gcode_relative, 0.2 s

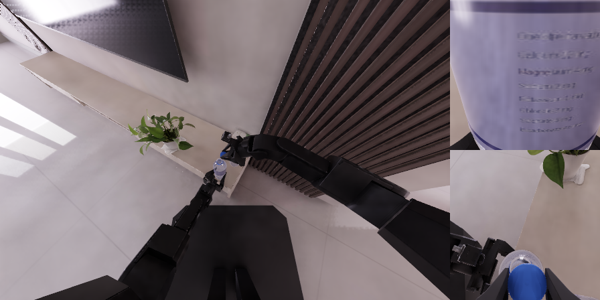R 466 29 248, 16 74 -65, 98 -22 -1, 28. L 461 50 54, 87 -48 -11, -48 -88 1, 59. Base. Camera 220 24 713, 50 0 -87, 0 -100 0

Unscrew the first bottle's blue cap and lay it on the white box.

T1 G91 G1 X-0.7 Y-9.3 Z-0.9 A-0.3 B0.0 C-8.0 S0.0
T2 G91 G1 X-1.0 Y10.6 Z0.1 A0.1 B0.7 C0.0 S18.4
